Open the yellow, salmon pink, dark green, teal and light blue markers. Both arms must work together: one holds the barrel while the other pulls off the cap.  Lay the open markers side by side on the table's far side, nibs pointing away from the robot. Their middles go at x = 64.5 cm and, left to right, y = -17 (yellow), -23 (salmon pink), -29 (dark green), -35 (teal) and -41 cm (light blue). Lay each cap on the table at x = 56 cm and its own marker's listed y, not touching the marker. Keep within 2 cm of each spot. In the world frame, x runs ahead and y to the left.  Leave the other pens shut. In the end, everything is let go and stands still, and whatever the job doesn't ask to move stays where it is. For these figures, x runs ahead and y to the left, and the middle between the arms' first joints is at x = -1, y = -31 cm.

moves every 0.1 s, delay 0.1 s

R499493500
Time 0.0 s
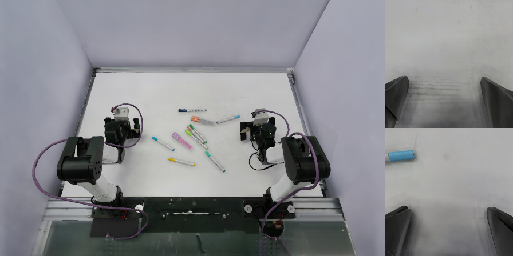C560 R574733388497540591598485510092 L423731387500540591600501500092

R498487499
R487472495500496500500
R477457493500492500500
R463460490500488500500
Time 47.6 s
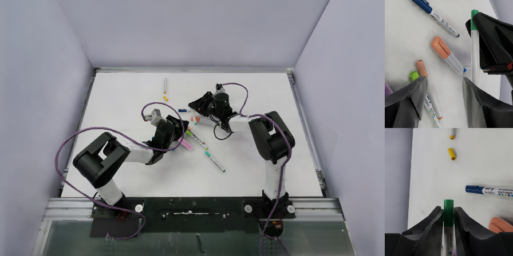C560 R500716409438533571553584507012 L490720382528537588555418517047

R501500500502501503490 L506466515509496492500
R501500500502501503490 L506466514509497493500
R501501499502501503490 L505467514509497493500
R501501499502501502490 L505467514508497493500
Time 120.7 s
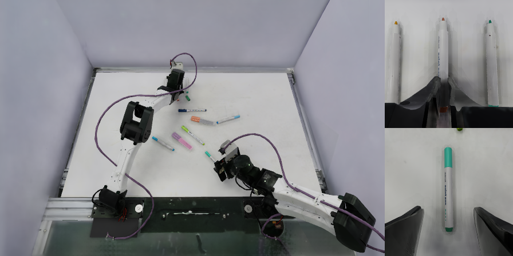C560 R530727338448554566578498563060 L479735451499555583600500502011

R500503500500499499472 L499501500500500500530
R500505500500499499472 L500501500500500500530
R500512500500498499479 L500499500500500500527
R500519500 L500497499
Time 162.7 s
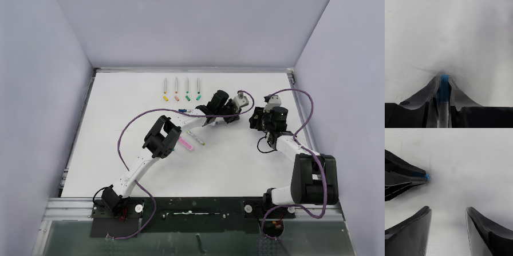C560 R574718390489552584599514505040 L559735402584547527531498405011

L496433502503498497490
L495428505504496493490
L494424508504494490490
L487430510500490486490
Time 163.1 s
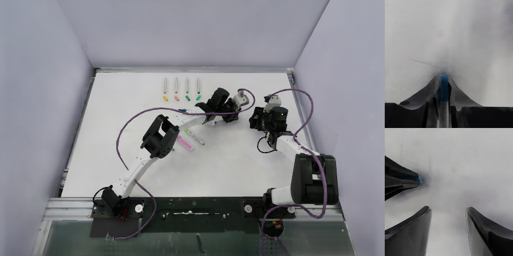C560 R574718390489552584599514505040 L557731400582551525532495405011

L480439513497485483490
L473447516494481480490
L471448520493479478490
R496499500500501502507 L472443522493478475490
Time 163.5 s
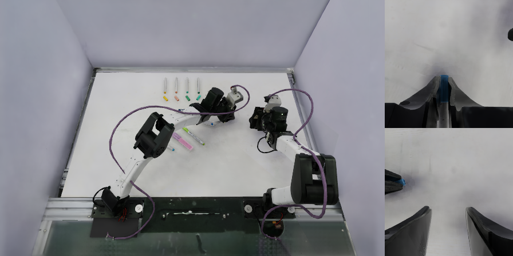C560 R574718390489552584599514505040 L550729398582549529541484410011

R492498499500501504507 L475437523494477473490
R480495497501503511506 L476434522495477473490
R468493495501505516500 L477434522496477473490
R456490494502506522500 L476436521496478473490
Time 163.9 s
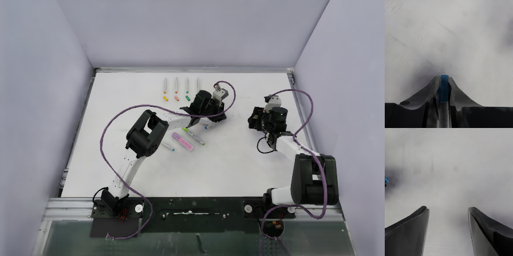C560 R572718389487553584598518503046 L540729400581544539556465424011

R453485497503509525500 L475439521496478474490
R467485500504509520500 L482442520499482478490
R468484501504510521500 L482442520499482478490
R467483501504511522500 L480442519498482478490
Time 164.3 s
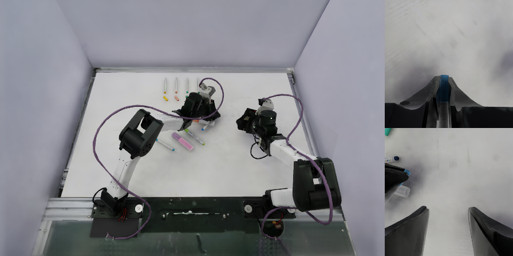C560 R558717386481550584593536500046 L533726401578539549562450440011

R471485502504509519500 L483445516500485480490
R467484501504510521500 L479445518499483480490
R466483501505511523500 L477445520499482479490
R471484501505510519500 L481448517500484481490
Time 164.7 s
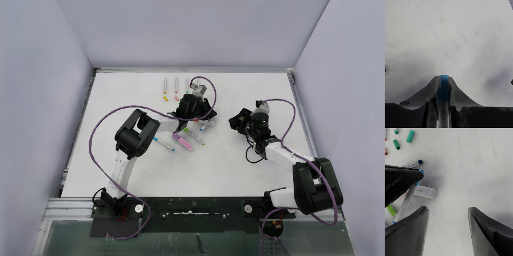C560 R548715385478546586585552494046 L527725402575536555564438454011

R468483501505510521500 L478448518499483480490
R468481503504512523500 L476448518498482480490
R473485503504510519500 L479449516500485482490
R469487501503510520500 L476449517499483481490
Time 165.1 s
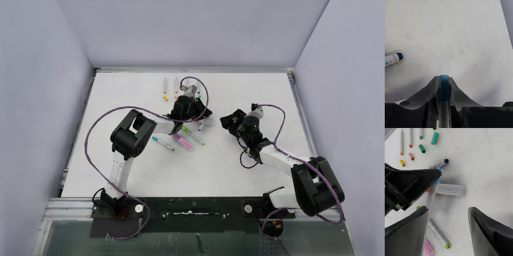C560 R537711383475539588574567491046 L521724403570535562562428470011

R472491502502511520500 L477449518500483481490
R475493502502509518500 L480452516500485483490
R477495503502509516500 L481454516501485484490
R482495505502509514500 L483456516502487485490
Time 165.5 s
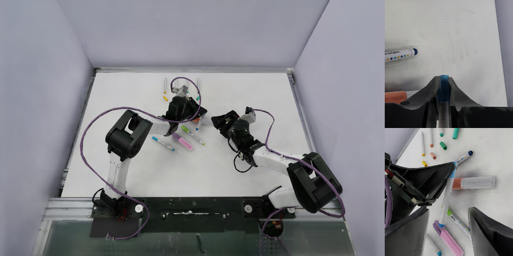C560 R528709382474534590561578488046 L515723404565535568558420485011

R483496504502507511500 L485457514504488486490
R485498505502506508500 L489461514506491488490
R488498508503505506500 L492463514507493490490
R488499509503504504500 L494464514508494491490
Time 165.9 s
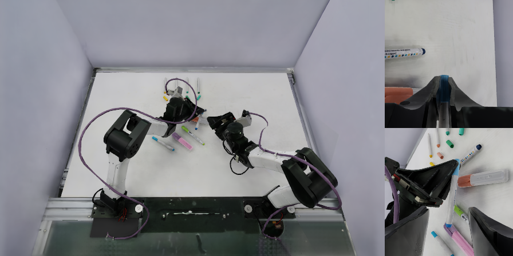C560 R523710381475533591554583485046 L512723405562535571555417493011

R490497508503503503500 L495465514509495492490
R489494508503503503500 L495469513508495493490
R489492509504502503500 L495472512508496494490
R487493510504502503500 L495476512507496494490
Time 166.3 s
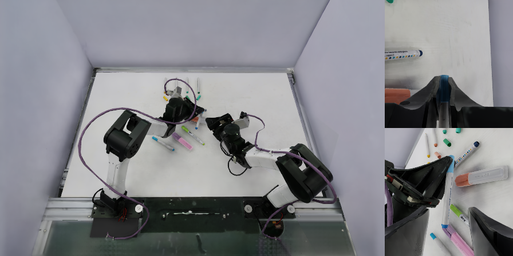C560 R522712382476533591553583484046 L512722405562532572553415493011

R488493510504502503500 L495477512507496495490
R488491509504502503500 L495479512507496495490
R489489509504502503500 L495481512506496495490
R491488509504502503500 L495481512506496495490
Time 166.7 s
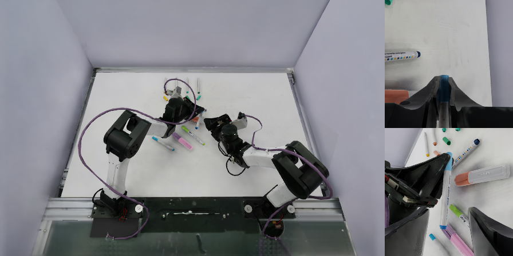C560 R520714382476533591553583484046 L512721405562531572552415492011

R492489508504502503500 L495482512505496496490
R493490508503502503500 L495483511505496496490
R493491507503502502500 L495483511505496496490
R493492507503501502500 L495483511505496496490
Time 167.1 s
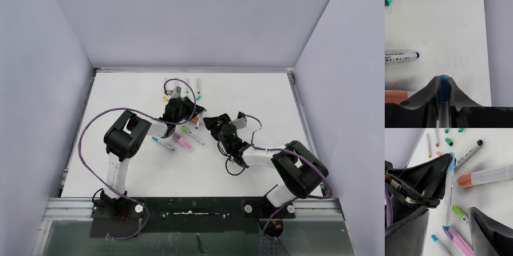C560 R520713382476532592552584484046 L512721405562530572551415491011

R493492507503501502500 L495483511505496496490
R493492507503501502500 L494483511505496496490
R493492507503501502500 L494483511505496496490
R493492507503501502500 L495485510504496497490
R494492507503501502500 L496487508504497497490
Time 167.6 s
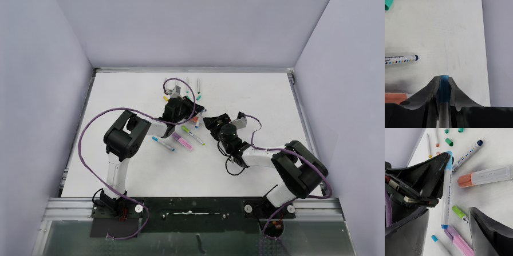C560 R520713383477532592552584484046 L512720406562528573550414491011

R494492507503501502500 L497488507503497498490
R494491507503501502500 L497487507503498497490
R494491506503501502500 L497488507503498498490
R494492506503501502500 L498488507503498498490
R494492506503501502500 L498488507503498498490
R494492506503501502500 L497488507503498497490
R494492506502501502500 L498488507503498497490
R494492506502501502500 L498487507503498497490
R494493506 L498488507503498498490
R495494505 L498488507503498498490
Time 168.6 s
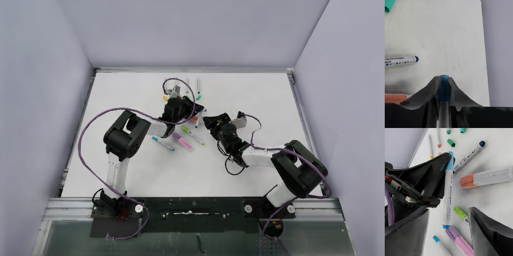C560 R519712383476531592552584485046 L511720406561528574550414491011

R495495504 L498488507503498498490
R495495504 L498488507503498498490
R495495504 L498488507503498498490
R496495505 L498488506503498498490
R496495505 L498488506503498498490
R493496505 L498488506503498498490
R490497505500502501500 L498488506503498498490
R482501506498503502492 L498488506503498498490
R478504506497504502492 L498488506503498498490
R482507505496504501493 L499489505503499498490
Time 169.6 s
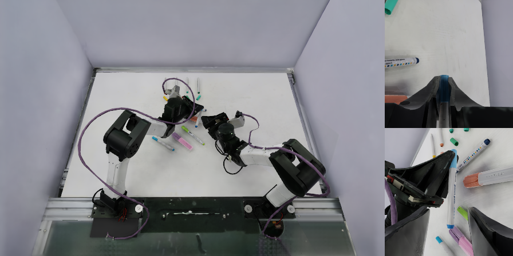C560 R516712384476531592550585484042 L511719407560528575550414491011

R487510505497504500500 L500490503502500498490
R490509505498504500500 L501491502
R489508506499503500500 L502492501
R488506505 L502492501
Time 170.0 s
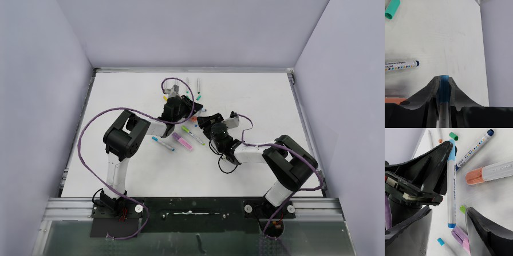C560 R512715384478534591550585481039 L510719408560527576550414491011

R489503506 L502492501
R490501506 L502492501
R489500506 L503492501
R488500506 L502492501
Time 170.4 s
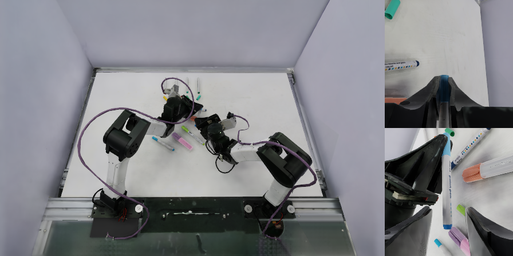C560 R509717385478535591550584479039 L510719408560527576550414491011

R490498505 L502492501
R493497505 L502492501
R495495505502502501500 L502492501
R496495505 L502492501
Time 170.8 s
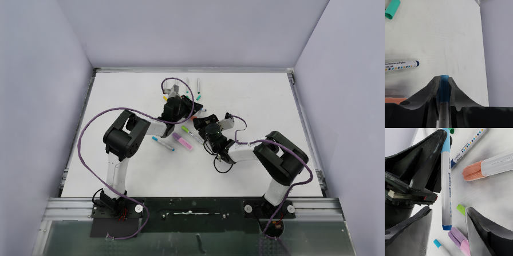C560 R508718385478535591551584479039 L510719408560527576550414491011

R496495504 L502492501
R496496504 L502492501
R496497503 L502493501
R496497503 L502493501
R496497503 L502493501
R496497503 L502493501
R496497503 L502493501
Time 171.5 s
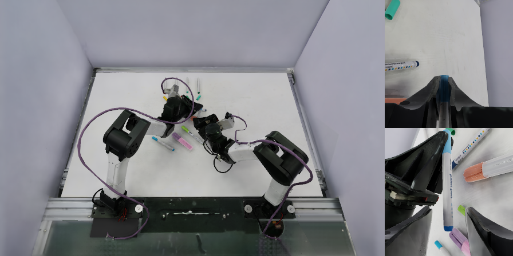C560 R508718386479535591550584480039 L510719408560527576550414491011

R496497503 L502493501
R497497503 L502494501
R499498502 L502494501
L501494501
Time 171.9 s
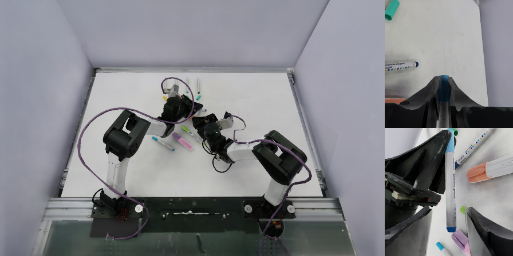C560 R507717386479534592550584480039 L510718408560526576549414491011

L501495500
L501496500
L501496500
L501496500
L501496500
L501496500
L501496500
L501496500
L501496500
L501496500
L501497500
L501497500
L501497499
L500498499
L500498499
R500500500500500500461 L500499500
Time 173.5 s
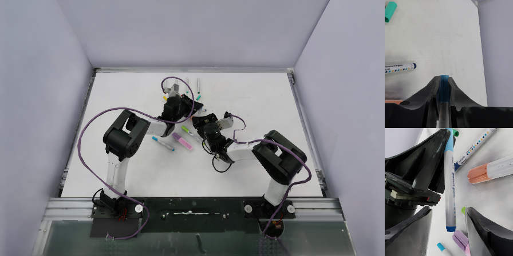C560 R507717386479534592550585480039 L510717408560526576549413490011

R500500500500500500461 L500500500
R500500500500500500475
R500500500500500500490
R500500500500500500490
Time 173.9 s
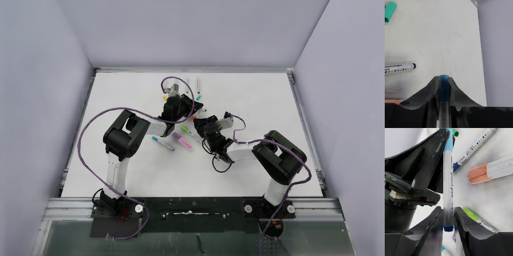C560 R507717386480534592550585480011 L510717409560525576549413490011

R500500500500500500490
L501501504
L503501509
L506502521
R499503498 L508505533
R499507496497498499490 L509511543
R493511490496495499490 L505516552498496502490
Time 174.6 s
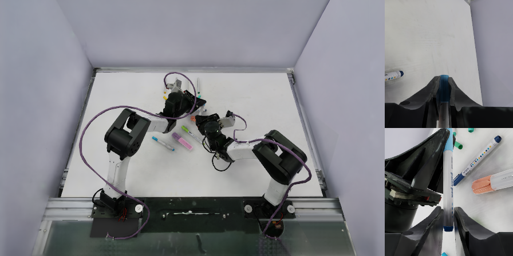C560 R510714390486530594547586480011 L515714412565523572546412486011

R486512485495491499490 L495517547499492503490
R480513480495488499490 L487518547499489504490
R491513487495492498490 L493522531497494504490
R501511494496497497490 L502529519496498508490
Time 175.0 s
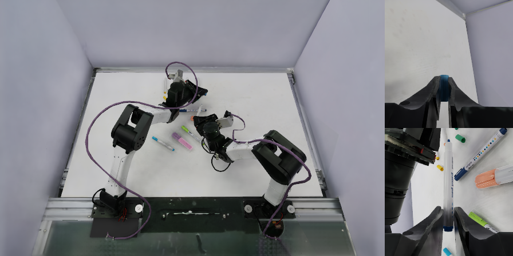C560 R506714388481530593547586482011 L516710426563518576544412484011

R504510495496498496490 L504539511495500512490
R509509499496497492490 L502545504496502520490
R514506503497496488490 L503543502499504524490
R522503509497494481490 L505540502502506528490
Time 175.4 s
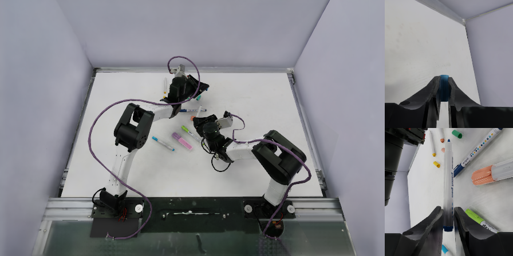C560 R506716387480533592550584480011 L518708431562518576549415480011

R528497514498493477490 L506541500504507531490
R531490517498491474490 L508543498504507533490
R530486516499490472490 L508546497504508534490
R530488514498489471490 L508548497503507534490
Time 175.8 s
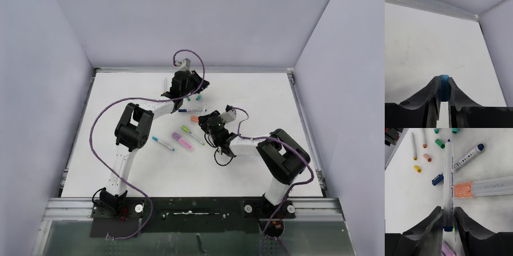C560 R513718392484540590566572480011 L519706434562522575564430469011

R531493513497488469490 L508548497503508535490
R533495512497488469490 L506548497503507535490
R534494512497489469490 L504547498504507535490
R534493512497489469490 L504547497504507535490
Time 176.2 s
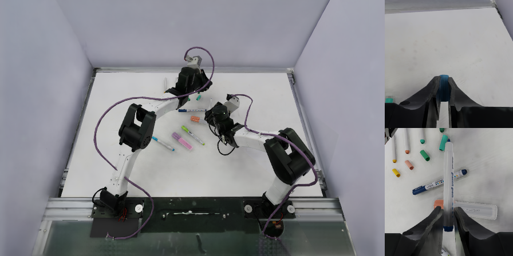C560 R521716397488546588584552484011 L523707435561529574576452456011

R533491512497489469490 L503547497504507535490
R534491513497489469490 L502547498503507535490
R535493513497489469490 L502547497503507534490
R534498512496489471490 L501550496501506530490
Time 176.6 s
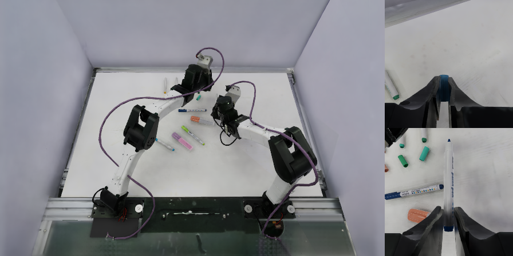C560 R530713403494550586596528491011 L525707436558535574581477447011

R532501511496490472490 L499554495500504526490
R525508507495492478490 L497561494497503520490
R518512503495494483490 L497563494495501515490
R513512501496496489490 L497558494494500511490
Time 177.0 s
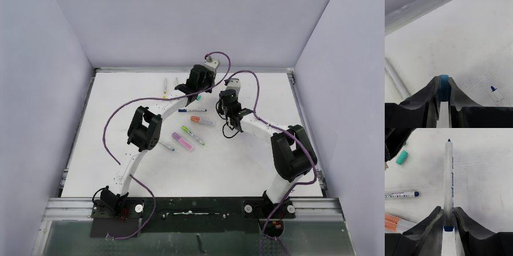C560 R537712406499552585600505498011 L526711437555540573581494442011

R510510500498497493490 L497555493494500509490
R509507501499499496490 L498553493494500508490
R508507501 L498553493495500507490
R508509501 L499555492494500507490
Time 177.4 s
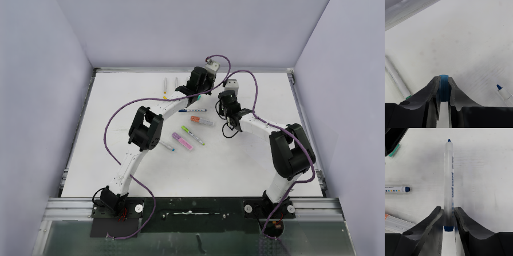C560 R538715406499554584600499501011 L526715437554541573581497442011

R507509501 L498555492494500507490
R508509501 L499554492494500507490
R508510500 L499553492494500507490
R508510500 L498550492494499506490
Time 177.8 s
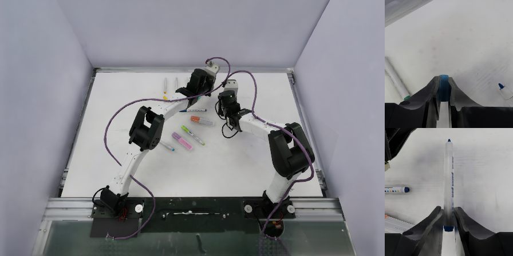C560 R537716407499554584600499501011 L526718437554541573581497442011

R509510499 L498549491494499506490
R509510498 L498547491494499506490
R509509497 L499545491494500506490
R509509497 L499543491494500506490
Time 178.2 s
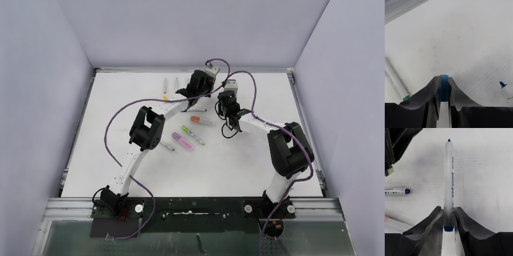C560 R537716407499554584600499501011 L526719437554541574581498442011

R509509497 L499544491494500506490
R509509497 L499544491493500507490
R509509497 L499544491493500507490
R508507498 L499544490493500507490
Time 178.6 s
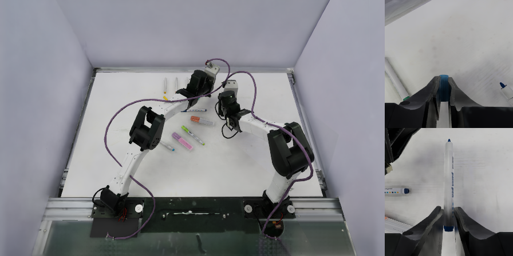C560 R538717407500554584600499501011 L526719437554541574581498442011

R505504499 L499544490493500506490
L499543491493500506490
L499543490493500506490
L499543491493500506490
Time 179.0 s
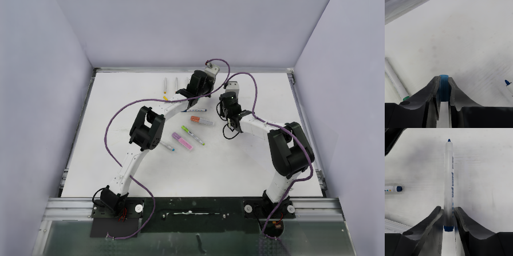C560 R540718406501555584600498501011 L526719437554541574581498442011

L499543490493500506490
L499543490494500506490
L499543491494500507490
L499543491493500506490
L499542490493500506490
L499543490493500506490
L499543490493500507490
L499543490493500507490
L499542490493500506490
L499543491493500506490
L498543491493500506490
L499543490493500506490
L499542490493500506490
L499543490493500506490
L499543490493500507490
L499545491493500507490
L499547491493500506490
L500551492493500506490
L500555493494500506490
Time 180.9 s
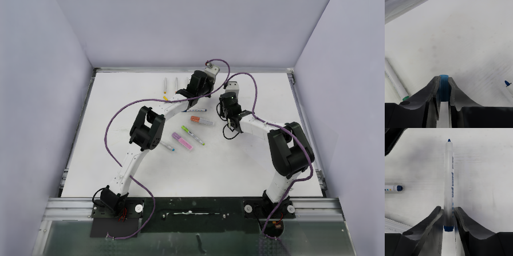C560 R539718406500555584600498501011 L526720437554541574581498442011

L500556493494500506490
L500554493494500506490
L500551492494500506490
L500548492495500505490
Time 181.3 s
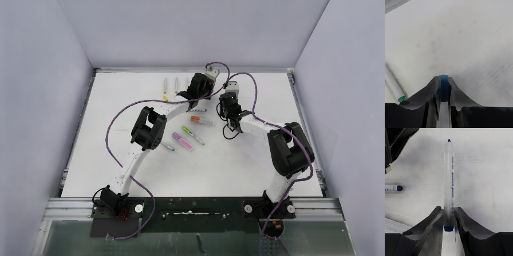C560 R539718406500555584600498501011 L526725438553543573582498442011

L500544492495500505490
L499543492495500505490
L499542491495500506530
L499543490494500506530
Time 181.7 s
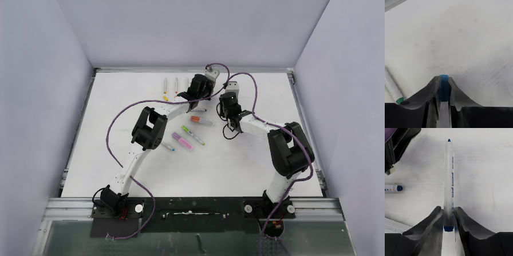C560 R539718406500555584600498501011 L526726438553542573581498442012

L499543490494500506527
L498543490494500506500
L498543490494500506500
L498543490494500506500
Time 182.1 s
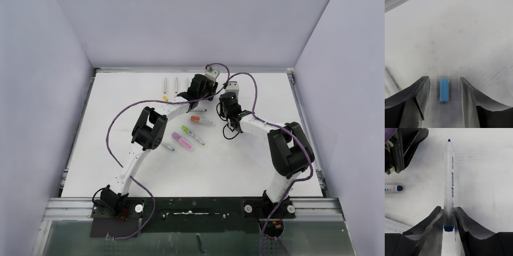C560 R539718406500555584600498501011 L526726438554542573581498442040

L498544490494500506500
L498542490494500506500
L498538490494500506500
L499517491497500504500
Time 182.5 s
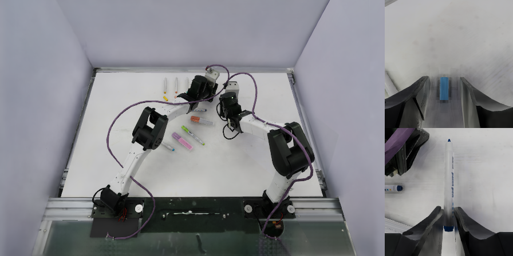C560 R539718406500555584600498501011 L526729438553543573581498442040

L499498493500500502500
L499484494502500501500
L500466496504500499500
L502452498506500497500
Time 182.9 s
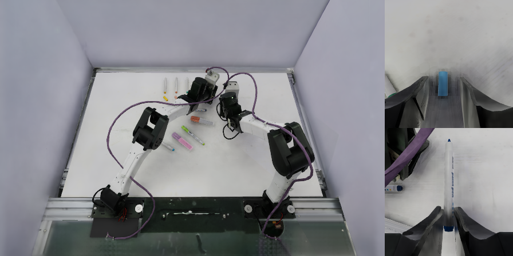C560 R539718406500555584600498501011 L526732437553545572581498442040

L497446497507499497500
L490449495506498497500
L475466491502496499500
L463480490500493501500
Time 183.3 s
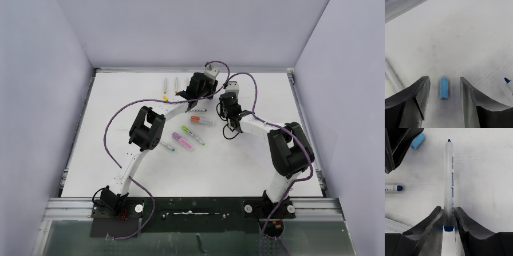C560 R539718406500555584600498501011 L525719436554539575581498442040

L459489492498492501500
R499499504 L452491494498491501500
R497499508 L451488495499491501500
R496498512 L449487492498491500500
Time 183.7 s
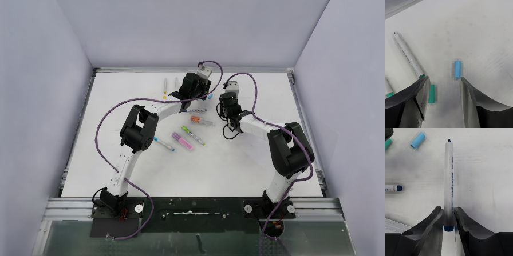C560 R540718406500555584600498501011 L514718433549542576584499446040

R495498512 L462485494500492500500
R491496523 L462485494500492499500
R487494531 L460488492499492499500
R484494540 L453493488497492500500
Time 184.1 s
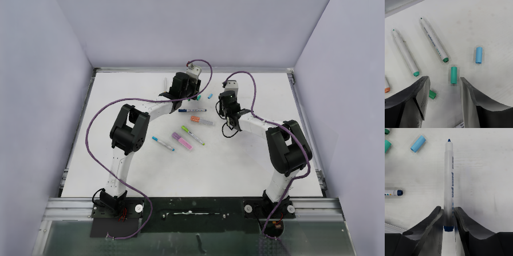C560 R538718410501554584600498501011 L503716431544543579588499452040

R488497530 L460493492498493500500
R488499529 L460490492498492500500
R487499532 L460492490498492500500
R483497542 L455495486497492501500
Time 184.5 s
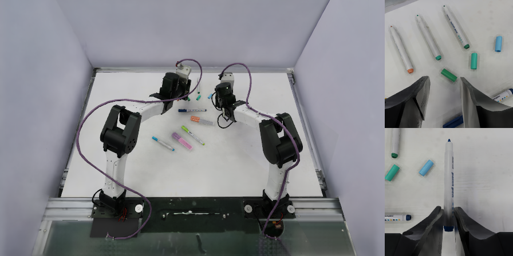C560 R535717420501553585600498500011 L491714429538545581591499458040

R487499532 L462496489497493500500
R488501530497499498490 L459495491497492500500
R487502530497499498490 L458496489496492501500
R483499540498499499490 L453500484495492501500
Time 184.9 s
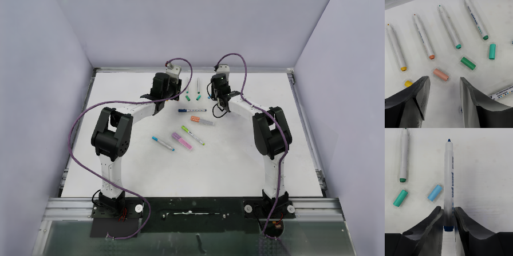C560 R530716432501553585600498500011 L479712427533546582593499464040

R488501529497499499490 L462500486495493501500
R491505523496499498490 L461502485495493501500
R492506519495499498490 L460504484494494501500
R490504524497499499490 L454507480492493502500
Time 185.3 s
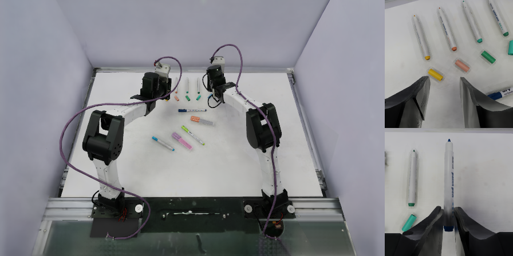C560 R526715442500552585600498500011 L468710425527547584596499471040

R492505517497499499490 L461506483493494502500
R496512508496499498490 L462504483493495502500
R498516503496499498490 L463506481493495502500
R497517504 L459509478492495502500
